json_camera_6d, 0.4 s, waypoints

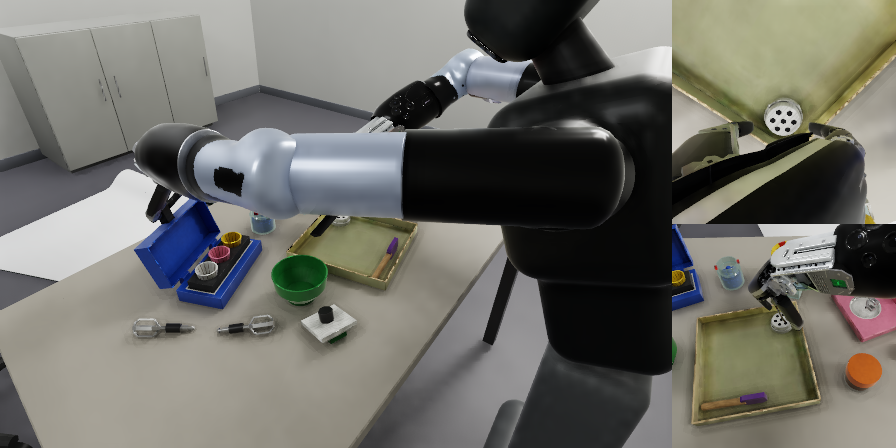R 9 -35 866, 0 83 56, -97 13 -18, 56, tips 1 8 146, -9 80 135, -10 40 76, -28 43 76, -45 48 72. L -300 -22 699, -41 69 60, 24 -55 80, 18, tips -21 24 138, -11 60 125, 0 49 79, 16 48 69, 34 54 70. Camera 496, 0 -83 -56
{"right": {"position": [0.009, -0.035, 0.866], "rotation": [0.223, 0.546, -0.808, -0.975, 0.127, -0.183], "gripper": 0.056, "thumb": [0.001, 0.008, 0.146], "index": [-0.009, 0.080, 0.135], "middle": [-0.010, 0.040, 0.076], "ring": [-0.028, 0.043, 0.076], "little": [-0.045, 0.048, 0.072]}, "left": {"position": [-0.300, -0.022, 0.699], "rotation": [-0.883, -0.466, -0.061, 0.235, -0.551, 0.801], "gripper": 0.018, "thumb": [-0.021, 0.024, 0.138], "index": [-0.011, 0.060, 0.125], "middle": [0.000, 0.049, 0.079], "ring": [0.016, 0.048, 0.069], "little": [0.034, 0.054, 0.070]}}

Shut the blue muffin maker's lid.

{"right": {"position": [0.009, -0.035, 0.866], "rotation": [0.223, 0.546, -0.808, -0.975, 0.127, -0.183], "gripper": 0.062, "thumb": [0.001, 0.008, 0.146], "index": [-0.009, 0.079, 0.135], "middle": [-0.010, 0.040, 0.076], "ring": [-0.028, 0.043, 0.076], "little": [-0.045, 0.048, 0.072]}, "left": {"position": [-0.298, -0.023, 0.698], "rotation": [-0.875, -0.479, -0.072, 0.235, -0.550, 0.801], "gripper": 0.015, "thumb": [-0.021, 0.024, 0.138], "index": [-0.011, 0.060, 0.125], "middle": [0.000, 0.049, 0.079], "ring": [0.016, 0.048, 0.069], "little": [0.034, 0.054, 0.070]}}
